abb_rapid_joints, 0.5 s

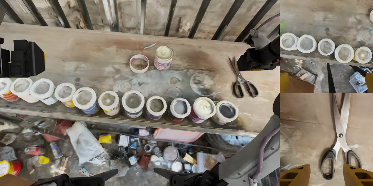R joints -30 124 107 -66 -4 -31, 393 -425 96, 14 0 -99, 2 -100 0, 39. L joints 13 77 98 -85 7 11, 273 252 312, 45 -2 -89, 0 -100 2, 94. Camera 78 3 584, 41 -3 -91, -3 -100 2
T_ROB_R: MoveAbsJ [-30.3,123.8,106.8,-66.3,-3.9,-31.0], vmax, fine, tool0;
T_ROB_R: g_MoveTo 39.0;
T_ROB_L: MoveAbsJ [13.1,77.4,97.7,-84.6,7.5,11.4], vmax, fine, tool0;
T_ROB_L: g_MoveTo 94.0;

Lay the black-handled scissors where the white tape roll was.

T_ROB_R: MoveAbsJ [-32.4,126.1,110.4,-66.5,-5.6,-34.2], vmax, fine, tool0;
T_ROB_R: g_MoveTo 39.7;
